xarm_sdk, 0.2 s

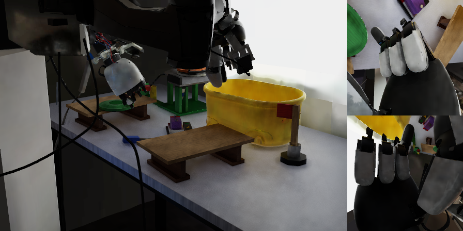R 315 -179 212, -16 31 -94, -88 -48 -1, 39, tips 33 106 75, 35 42 81, 22 77 10, 38 76 -3, 52 74 -17. L 262 164 115, 17 60 -78, 9 -80 -59, 38, tips 32 -100 75, 33 -36 77, 21 -71 12, 36 -70 -1, 51 -70 -13. Camera -400 -886 438, 60 74 -30, 78 -63 0
right.set_servo_cartesian([315.3, -179.3, 211.9, -179.7, 20.3, -61.0])
right.set_gripper_position(347)
right.move_thumb(33.0, 106.2, 75.4)
right.move_index(35.3, 42.4, 80.6)
right.move_middle(22.3, 77.3, 9.7)
right.move_ring(38.3, 75.7, -3.1)
right.move_little(51.7, 74.0, -17.4)
left.set_servo_cartesian([261.7, 163.5, 114.8, -143.0, -11.1, -1.6])
left.set_gripper_position(344)
left.move_thumb(32.0, -100.3, 75.0)
left.move_index(33.0, -36.2, 77.5)
left.move_middle(21.3, -70.9, 11.7)
left.move_ring(35.5, -69.9, -0.6)
left.move_little(51.1, -69.6, -12.8)

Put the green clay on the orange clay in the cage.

right.set_servo_cartesian([315.4, -179.3, 212.0, -179.7, 20.3, -61.0])
right.set_gripper_position(407)
right.move_thumb(33.1, 105.4, 75.2)
right.move_ring(38.3, 75.8, -3.1)
left.set_servo_cartesian([274.5, 152.0, 107.0, -137.9, -8.3, -1.5])
left.set_gripper_position(400)
left.move_thumb(32.1, -99.8, 74.9)
left.move_index(33.1, -36.7, 77.3)
